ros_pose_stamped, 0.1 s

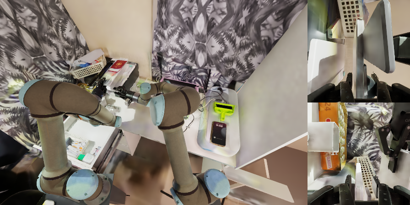R 648 282 157, 40 92 0, 0 0 100, 41. L 650 340 254, 99 -14 -1, 2 6 100, 38. Camera -100 -9 919, 63 -1 -77, -1 -100 1
right_pose: {position: {x: 0.6479, y: 0.2817, z: 0.1570}, orientation: {x: 0.144, y: 0.692, z: 0.692, w: 0.145}}
right_gripper: {position: 0.0414}
left_pose: {position: {x: 0.6505, y: 0.3396, z: 0.2543}, orientation: {x: 0.521, y: 0.482, z: 0.444, w: 0.547}}
left_gripper: {position: 0.0381}

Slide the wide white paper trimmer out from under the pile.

right_pose: {position: {x: 0.6471, y: 0.2813, z: 0.1569}, orientation: {x: 0.147, y: 0.691, z: 0.692, w: 0.148}}
right_gripper: {position: 0.0012}
left_pose: {position: {x: 0.6505, y: 0.3396, z: 0.2541}, orientation: {x: 0.521, y: 0.482, z: 0.444, w: 0.547}}
left_gripper: {position: 0.0001}
